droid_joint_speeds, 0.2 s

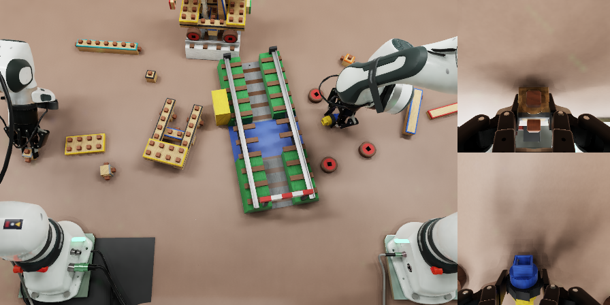R joints 11 16 13 -144 34 157 63, 406 -313 20, -9 25 -96, -95 -32 0, 45. L joints 1 25 13 -133 13 115 13, 285 673 17, -70 11 -71, -16 -99 0, 32. Camera -93 19 1035, 35 1 -94, 0 -100 -1

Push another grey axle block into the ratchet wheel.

[0.01, 0.00, -0.01, 0.00, 0.00, 0.00, -0.01, 0.95, 0.00, 0.00, 0.00, 0.01, 0.00, -0.01, 0.01, 1.00]
